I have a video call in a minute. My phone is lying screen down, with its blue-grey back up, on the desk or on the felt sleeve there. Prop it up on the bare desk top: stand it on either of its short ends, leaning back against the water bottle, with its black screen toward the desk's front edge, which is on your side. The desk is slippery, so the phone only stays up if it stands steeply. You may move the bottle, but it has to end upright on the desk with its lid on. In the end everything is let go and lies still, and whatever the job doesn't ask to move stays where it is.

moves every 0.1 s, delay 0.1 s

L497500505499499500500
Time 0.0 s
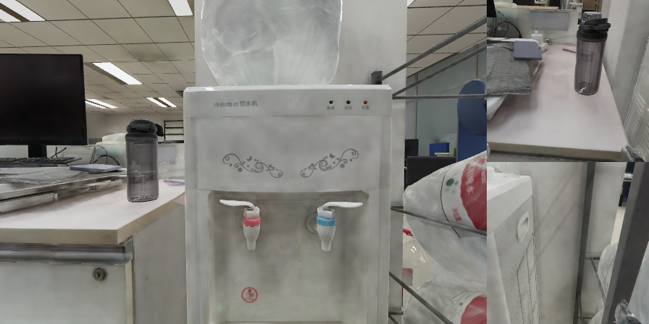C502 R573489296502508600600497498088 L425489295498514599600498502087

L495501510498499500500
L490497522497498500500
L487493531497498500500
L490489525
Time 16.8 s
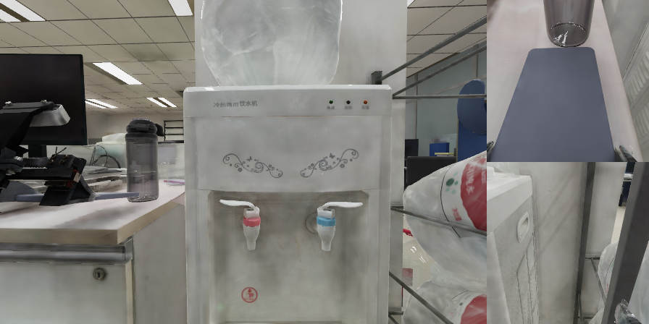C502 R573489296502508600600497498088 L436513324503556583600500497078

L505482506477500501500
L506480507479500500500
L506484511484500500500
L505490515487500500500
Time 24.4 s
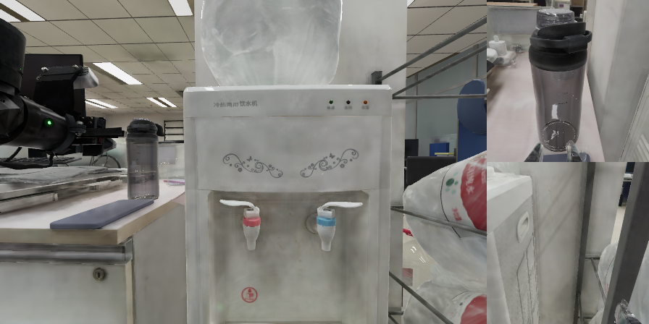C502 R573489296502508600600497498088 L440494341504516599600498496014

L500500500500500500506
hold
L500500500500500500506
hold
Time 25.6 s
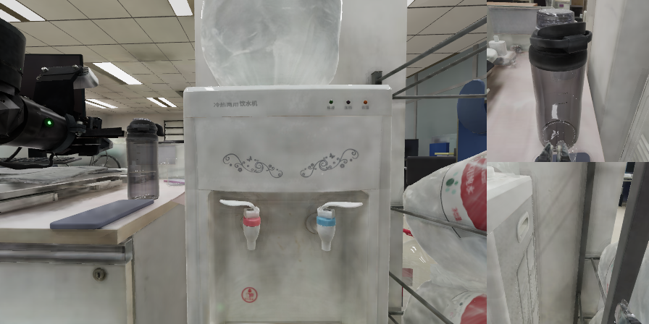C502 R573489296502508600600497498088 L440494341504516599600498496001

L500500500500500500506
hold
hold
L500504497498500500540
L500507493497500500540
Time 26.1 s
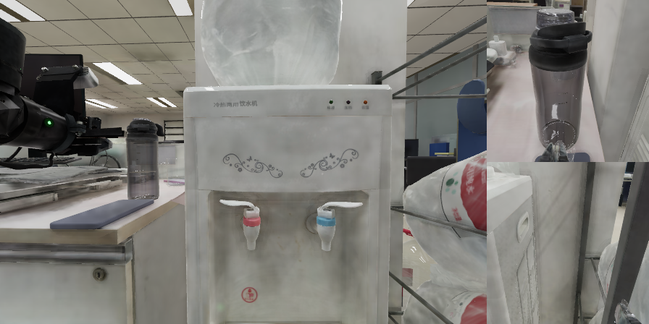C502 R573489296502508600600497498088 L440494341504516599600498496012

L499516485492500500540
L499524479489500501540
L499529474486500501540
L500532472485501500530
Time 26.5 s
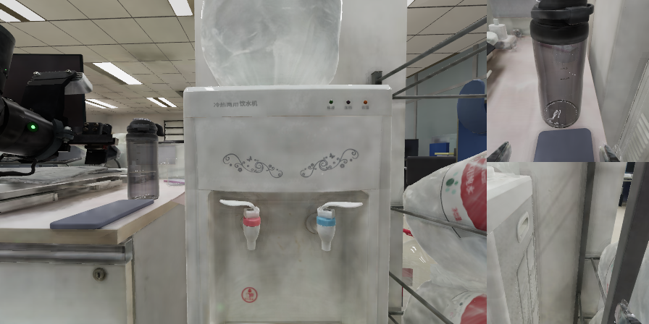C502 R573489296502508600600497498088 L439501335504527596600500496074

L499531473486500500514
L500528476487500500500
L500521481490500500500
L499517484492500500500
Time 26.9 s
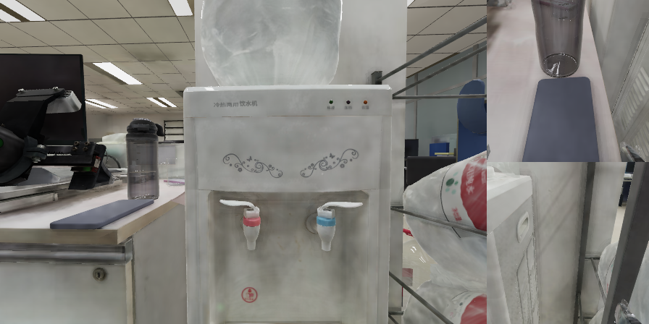C502 R573489296502508600600497498088 L439509326505541591600499495087

L499516486493500500500
L500514488494500500500
L500511490495500500500
L500509491495500500500
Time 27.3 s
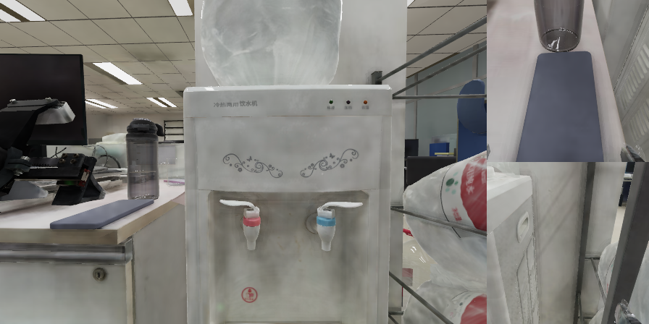C502 R573489296502508600600497498088 L439514322505548588600499495087

L500508493496500500500
L500509493496500500500
L500509493496500500500
L500509492496500500500
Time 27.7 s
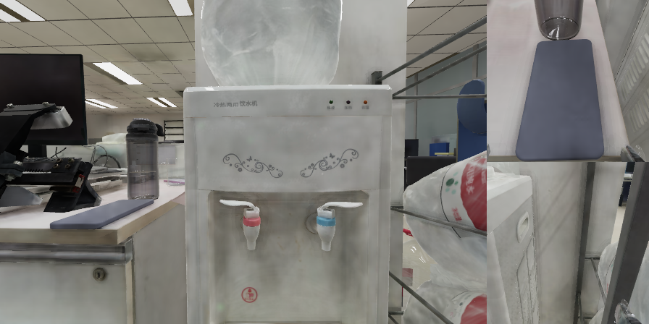C502 R573489296502508600600497498088 L439516320505551586600500495087

L500507493
L500504496
L500503498
L500502498
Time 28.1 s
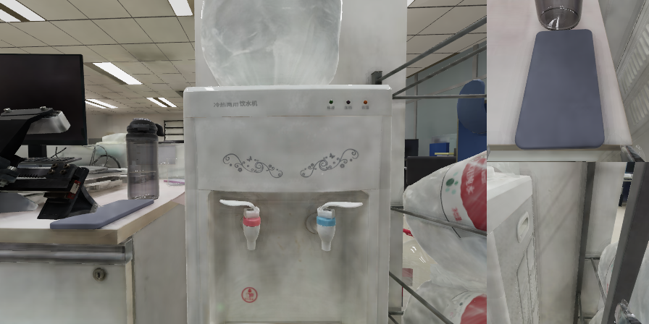C502 R573489296502508600600497498088 L439517319505553585600499495087

L500502498
L500502498
L500502499
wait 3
L501504507
L502508514
L502507521
L502505522
L502504520
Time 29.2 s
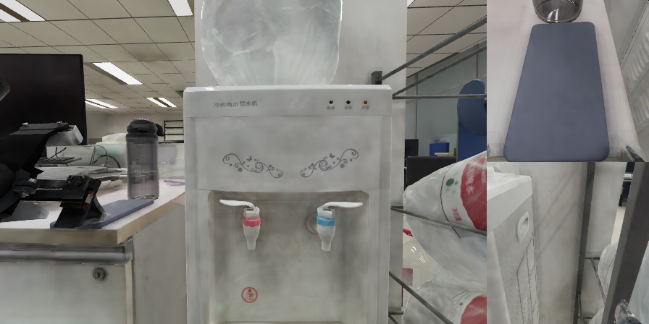C502 R573489296502508600600497498088 L439522324504554584600500495087

L502503516
L502500512
L501500510
L501501509
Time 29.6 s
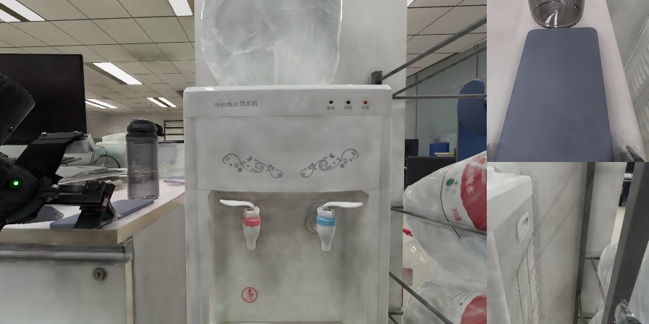C502 R573489296502508600600497498088 L440523329504554584600499496087

L501501509
L501501509
L500501508
L500501506
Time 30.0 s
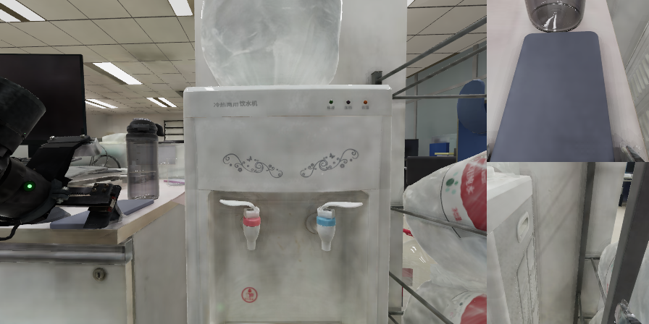C502 R573489296502508600600497498088 L440524332504553585600499496087

L500502504
L500502502499500500460
L500502500499500500460
L500502499499500500460
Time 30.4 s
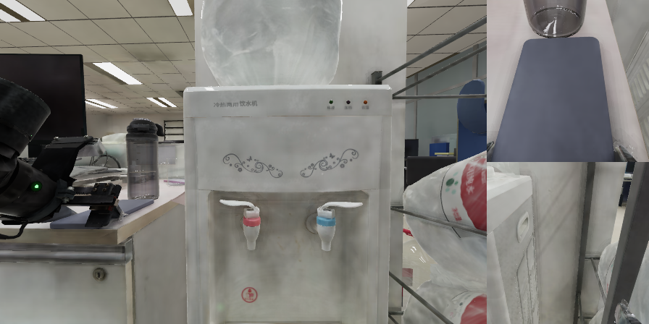C502 R573489296502508600600497498088 L440524333504553585600499496078

L500502499499500501460
L500502499499500501460
L499502499
L499502499
L499502499
L500502499
L500502499
L499502499
L499502499
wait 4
L499500496
L498499492
L497499481
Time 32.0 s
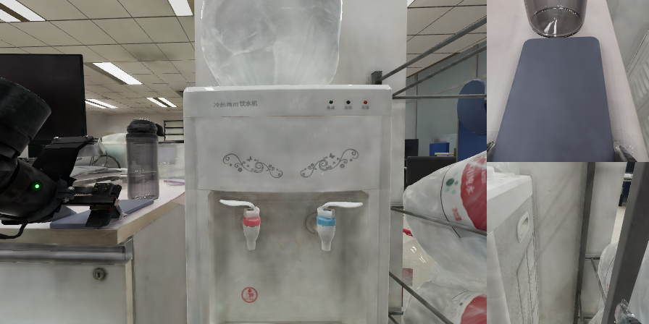C502 R573489296502508600600497498088 L440524332504553585600499496078

L498499476
L499498479
L500499484
L500499486
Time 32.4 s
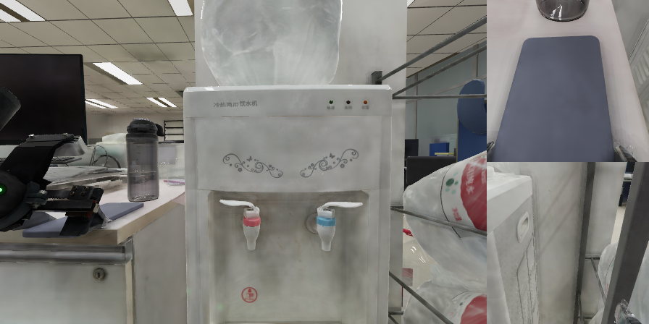C502 R573489296502508600600497498088 L438524324503554584600499497078

L501499488501500500490
L501499490
L501500493
L501500494
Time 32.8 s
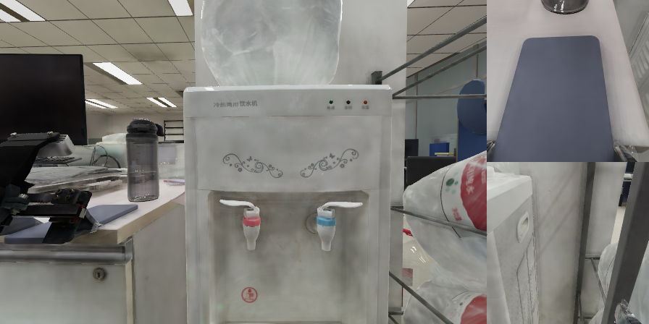C502 R573489296502508600600497498088 L438524320502553585600499498078

L501500496500501499514
L502500498500501499511
L502500499500501499509
L503493504503501499500
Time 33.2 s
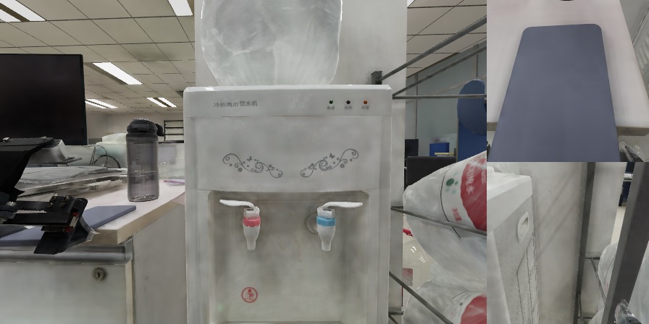C502 R573489296502508600600497498088 L438527318502556583600500498087

L503492505504501498500
L503491505504501498500
L503492505504501498500
L503496503508501498500
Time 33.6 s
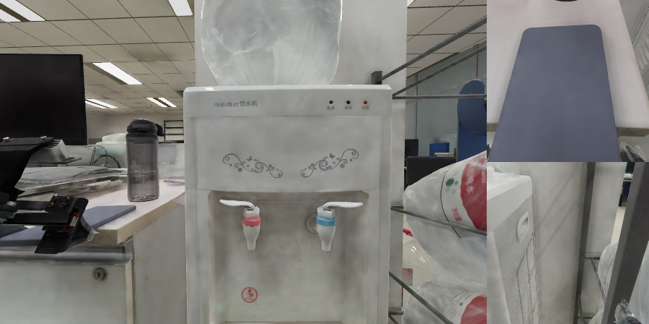C502 R573489296502508600600497498088 L438526318502555584600500498087

L502500502512501499500
L501501501514501499500
L501497503516501499500
L501493503512500499500
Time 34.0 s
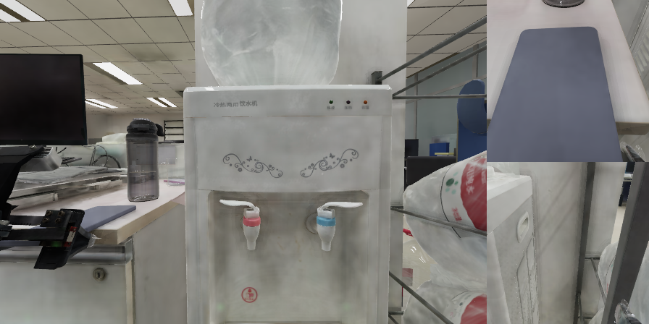C502 R573489296502508600600497498088 L438529318504544590600499496087

L501491502507500499500
L500494501503500500500
hold
hold
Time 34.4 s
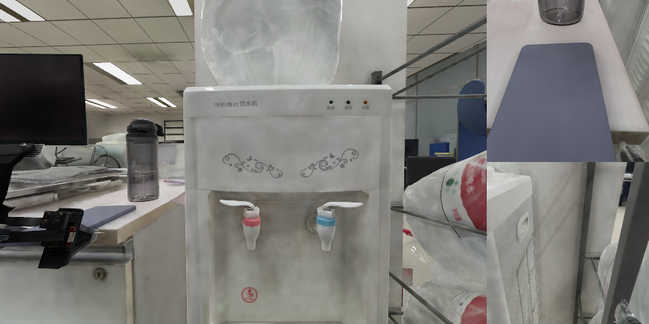C502 R573489296502508600600497498088 L439526319504538592600499496087

hold
L498500500500499500500
L496500500500498500500
L497500500500498500495
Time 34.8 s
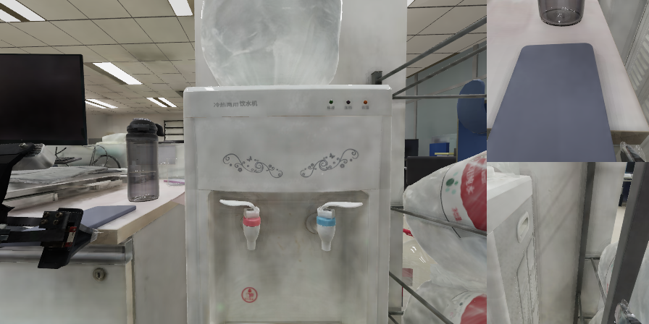C502 R573489296502508600600497498088 L438526319504538592600499496087

L498500500500499500495
L499500500500499500492
L500500500500500499492
L499500500500500499492
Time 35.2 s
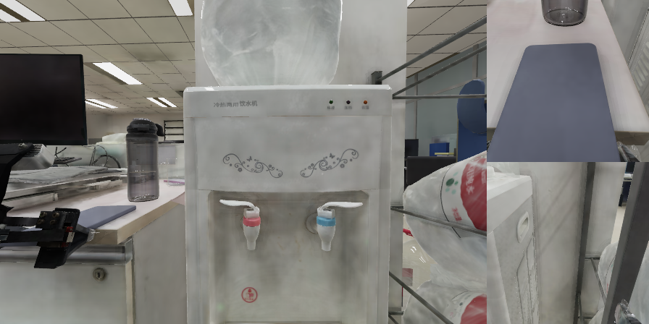C502 R573489296502508600600497498088 L438526319503538593600499497078

L500500500500500499492
L500500500500500500495
L500500500500500500495
L500495501500500500506
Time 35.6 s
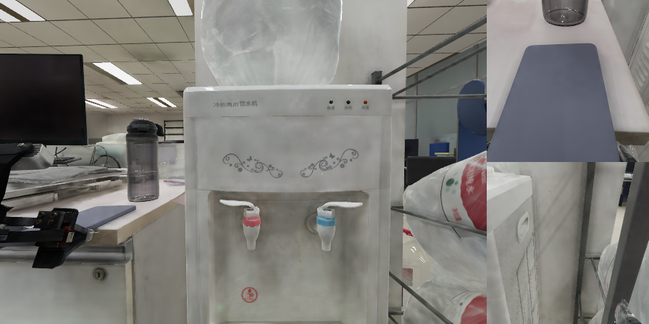C502 R573489296502508600600497498088 L438526319503538593600499497078

L501490502
L501482505497500500500
L501474508495500500500
L501475511488500500500
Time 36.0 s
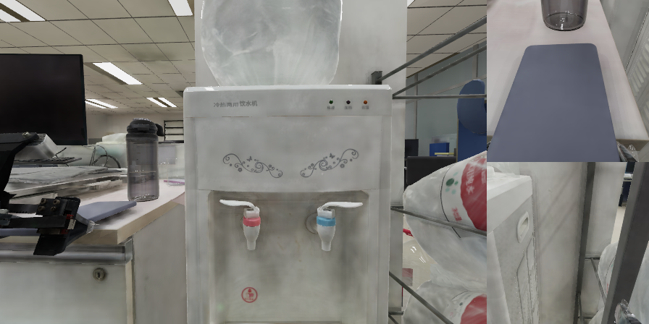C502 R573489296502508600600497498088 L438520320503540591600499497078

L501482511481500501500
L501486510477501501500
L502486509476501501500
L502484509477500501500
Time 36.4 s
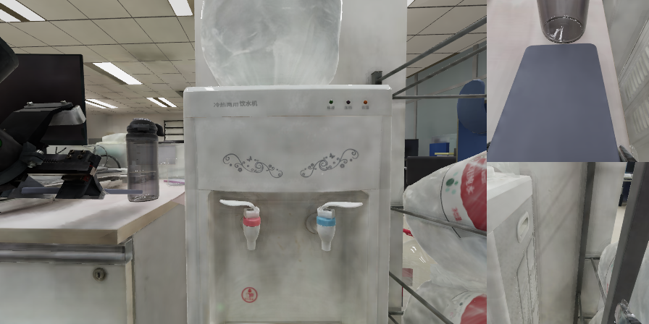C502 R573489296502508600600497498088 L439513326503562579600500497078

L502482510478500501500
L501485513482500501500
L501490515486500500500
L500494516494500500500
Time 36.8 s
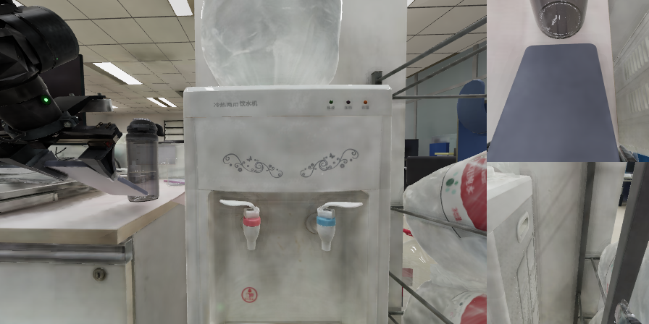C502 R573489296502508600600497498088 L440508331502579562600500496078

L500494516501500500500
L501494515504500500500
L501488515512500499500
L501482516519500499500
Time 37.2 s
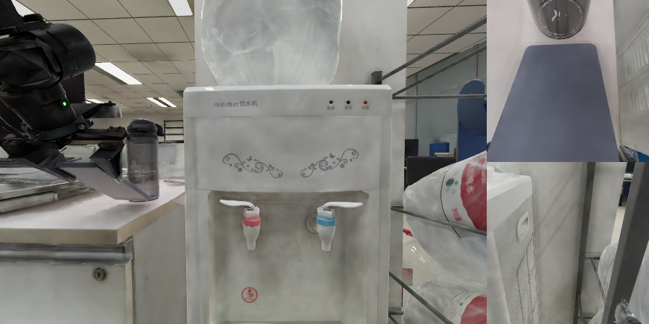C502 R573489296502508600600497498088 L440509335502579562600500497078

L501479515522500499500
L500475515524500499500
L499476513520499499500
L500476513517499500500
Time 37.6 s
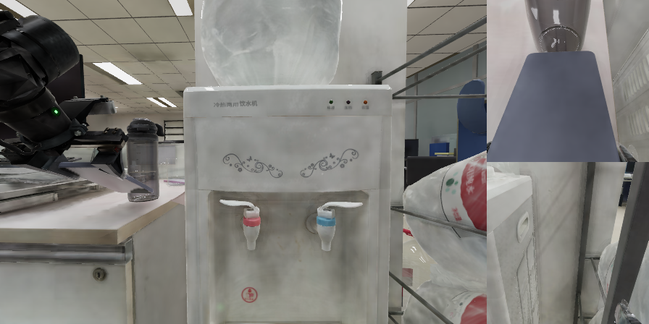C502 R573489296502508600600497498088 L440507336504565576600499496078

L500479511512499500500
L499482509508499500500
L499484508506499500500
L499485507506499500500
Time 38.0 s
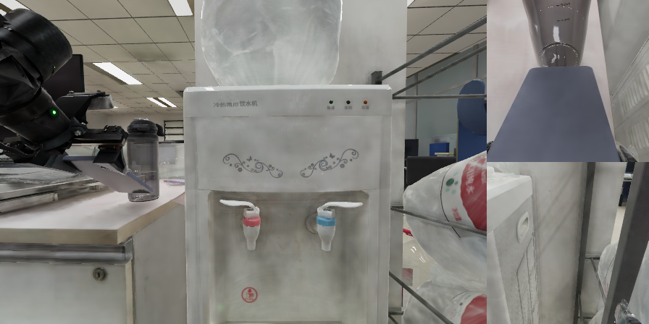C502 R573489296502508600600497498088 L440506337504561579600499496078

L500485507506499500500
L500485507506499500500
L499488506505499500500
L499492504
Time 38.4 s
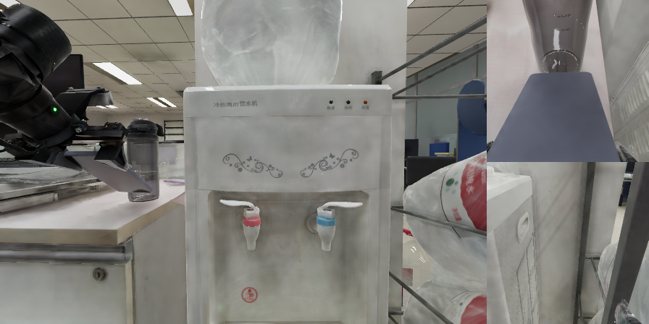C502 R573489296502508600600497498088 L440503338503558581600499497078

L500495503
L500497502
hold
hold
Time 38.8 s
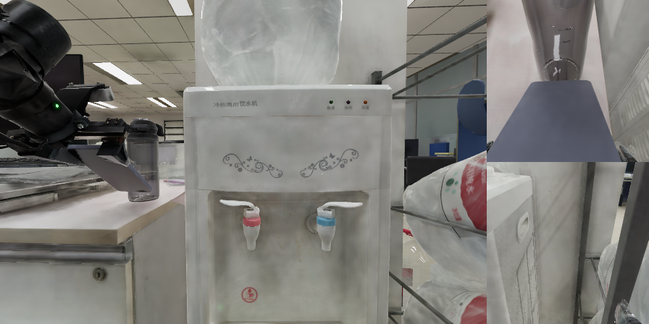C502 R573489296502508600600497498088 L440502339503556583600499497078

hold
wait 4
L501499501503501500500
L501498503506501500500
L501494506513500499500
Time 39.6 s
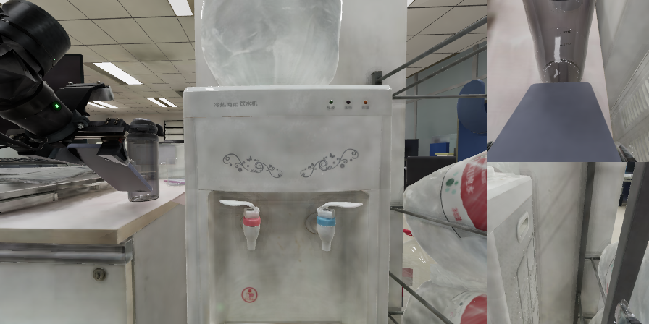C502 R573489296502508600600497498088 L439502339503554584600499497078

L501492508518500499500
L501492507517500499500
L500492506514500499500
L500494504508500499500
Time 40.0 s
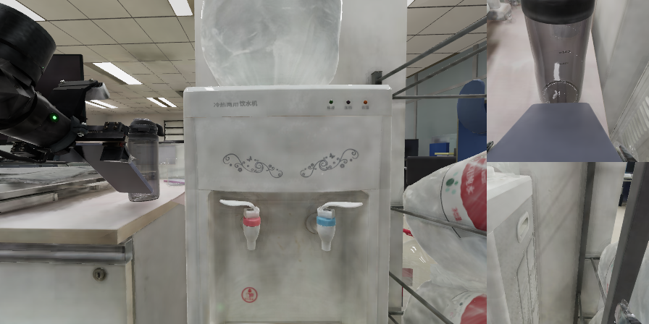C502 R573489296502508600600497498088 L440500341504538593600499497078

L500497502504500500500
hold
hold
hold
